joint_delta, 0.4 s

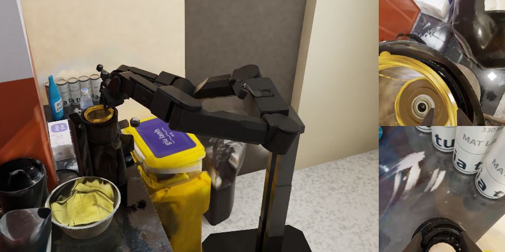R joints -66 31 -4 -30 -9 1 55, 776 -590 127, 62 -33 -71, -46 -89 0, 29. L joints 109 -3 -98 55 97 -2 -64, 729 -77 333, 46 -29 -84, -77 -60 -22, 16. Torso joints 20. Base. Camera 626 1447 1262, -12 -82 -56, -99 15 0

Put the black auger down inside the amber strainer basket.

R529495500362496497630471 L538449515569521542476502 B500500500
